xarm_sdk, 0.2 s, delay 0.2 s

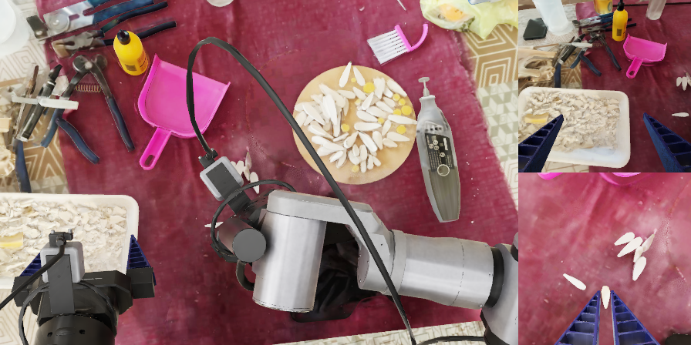R 343 26 12, 35 17 -92, 43 -90 0, 16. L 338 231 106, 80 -10 -59, -15 -99 -3, 103. Camera 183 42 1028, 21 -5 -98, -22 -98 0
right.set_servo_cartesian([342.8, 25.8, 12.4, -179.8, -22.9, 25.3])
right.set_gripper_position(128)
left.set_servo_cartesian([338.0, 230.5, 106.4, -177.3, -53.4, -10.8])
left.set_gripper_position(850)

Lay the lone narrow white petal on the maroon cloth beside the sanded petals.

right.set_servo_cartesian([341.9, 25.8, 20.2, -179.9, -22.9, 25.4])
right.set_gripper_position(209)
